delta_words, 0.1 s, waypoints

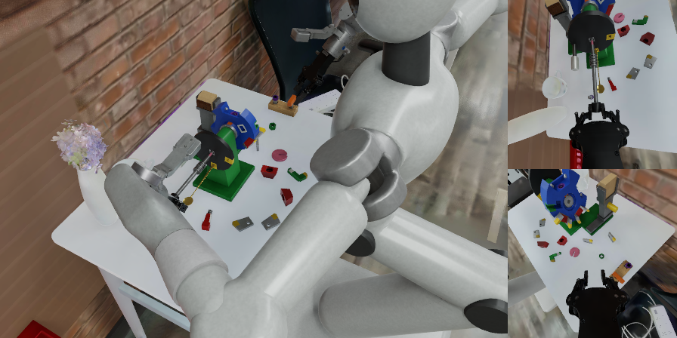R 142 833 1098, -57 76 -31, -37 11 92, 31. L -200 828 664, 6 82 56, 86 25 -45, 22. Camera 983, 0 73 68, 100 0 0

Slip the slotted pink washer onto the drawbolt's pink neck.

R right 0 tipaway 0 open 1 L right 2 away 4 tipaway 0 close 22
